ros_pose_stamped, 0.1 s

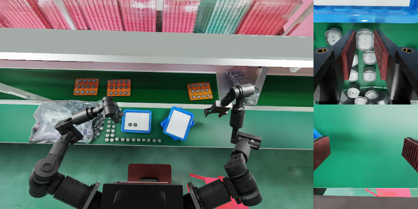R 440 -441 138, -1 0 -100, -2 -100 0, 86. L 427 223 45, 0 1 -100, -100 1 0, 22. Camera 47 -41 1286, 38 -1 -93, 2 -100 2
right_pose: {position: {x: 0.4401, y: -0.4408, z: 0.1376}, orientation: {x: 1.000, y: -0.010, z: -0.004, w: 0.001}}
right_gripper: {position: 0.0856}
left_pose: {position: {x: 0.4267, y: 0.2232, z: 0.0451}, orientation: {x: -0.703, y: 0.711, z: 0.004, w: 0.002}}
left_gripper: {position: 0.0224}

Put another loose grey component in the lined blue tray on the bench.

right_pose: {position: {x: 0.4400, y: -0.4406, z: 0.1376}, orientation: {x: 1.000, y: -0.009, z: -0.004, w: 0.001}}
left_pose: {position: {x: 0.4276, y: 0.1854, z: 0.0694}, orientation: {x: -0.701, y: 0.713, z: 0.001, w: 0.000}}
left_gripper: {position: 0.0153}
